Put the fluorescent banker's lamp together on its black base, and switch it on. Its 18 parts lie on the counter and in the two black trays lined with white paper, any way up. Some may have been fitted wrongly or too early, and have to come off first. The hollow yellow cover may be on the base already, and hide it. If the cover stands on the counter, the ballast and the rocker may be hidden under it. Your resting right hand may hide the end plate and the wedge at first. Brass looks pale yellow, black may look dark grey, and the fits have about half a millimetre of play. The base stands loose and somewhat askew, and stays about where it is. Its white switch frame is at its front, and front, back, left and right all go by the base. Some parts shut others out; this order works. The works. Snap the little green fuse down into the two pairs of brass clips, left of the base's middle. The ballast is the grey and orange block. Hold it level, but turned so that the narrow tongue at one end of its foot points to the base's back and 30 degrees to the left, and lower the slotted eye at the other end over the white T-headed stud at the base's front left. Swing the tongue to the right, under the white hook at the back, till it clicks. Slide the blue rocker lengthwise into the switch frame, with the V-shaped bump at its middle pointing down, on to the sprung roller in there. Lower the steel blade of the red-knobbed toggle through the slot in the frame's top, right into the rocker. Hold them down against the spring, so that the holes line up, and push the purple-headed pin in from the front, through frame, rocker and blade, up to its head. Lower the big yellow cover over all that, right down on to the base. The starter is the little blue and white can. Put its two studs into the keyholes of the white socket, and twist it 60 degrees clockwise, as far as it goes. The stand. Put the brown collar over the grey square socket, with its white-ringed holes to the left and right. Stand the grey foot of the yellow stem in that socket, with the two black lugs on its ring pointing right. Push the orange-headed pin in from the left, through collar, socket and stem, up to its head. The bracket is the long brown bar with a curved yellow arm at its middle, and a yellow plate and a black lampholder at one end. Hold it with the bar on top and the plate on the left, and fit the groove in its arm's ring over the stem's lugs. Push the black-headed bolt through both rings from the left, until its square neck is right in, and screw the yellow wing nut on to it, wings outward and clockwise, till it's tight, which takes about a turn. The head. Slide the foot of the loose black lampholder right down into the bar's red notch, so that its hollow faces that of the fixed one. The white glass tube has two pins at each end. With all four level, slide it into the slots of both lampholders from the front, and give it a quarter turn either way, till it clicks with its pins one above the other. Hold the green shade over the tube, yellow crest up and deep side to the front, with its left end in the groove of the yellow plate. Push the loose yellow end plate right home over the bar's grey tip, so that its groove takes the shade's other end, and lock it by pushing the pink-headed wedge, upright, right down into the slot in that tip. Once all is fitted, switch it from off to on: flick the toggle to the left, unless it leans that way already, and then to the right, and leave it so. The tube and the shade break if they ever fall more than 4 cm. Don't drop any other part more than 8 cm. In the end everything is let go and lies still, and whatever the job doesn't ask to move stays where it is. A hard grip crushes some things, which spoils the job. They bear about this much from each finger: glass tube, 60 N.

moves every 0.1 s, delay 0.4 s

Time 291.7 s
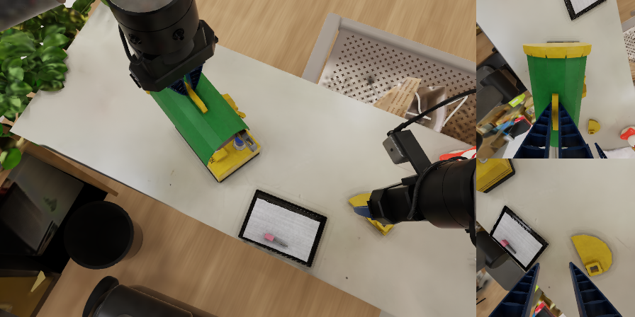C574 R566665273477597506589519542041e565590207 L483627314503600500578497563008e423567285

R506509498499494496500
R500504499e500496500
hold
hold
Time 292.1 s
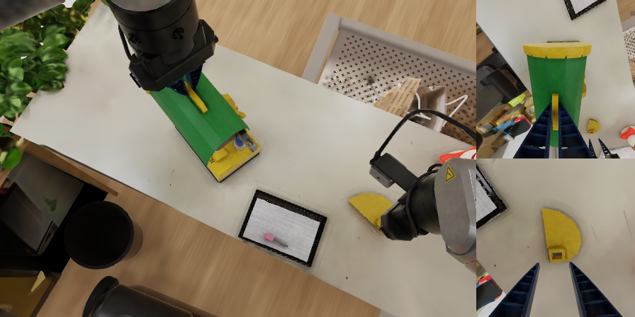C574 R578674270499600500574501567041e565590208 L483627314503600500578497563008e423567285

hold
hold
hold
R500510501500499499500
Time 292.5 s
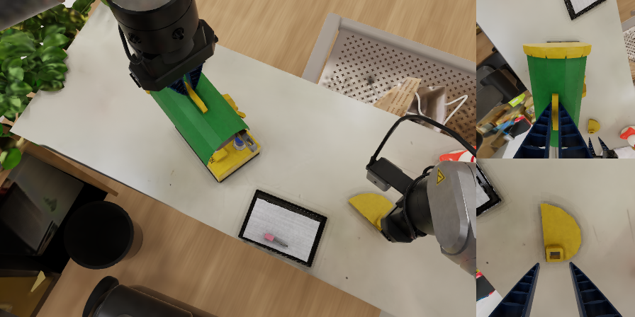C574 R578675269500600500574501568041e565590208 L483627314503600500578497563008e423567285

R499521501500498499500
R497524499
R499521498
R500512499
R499505499
R499501500500500500460
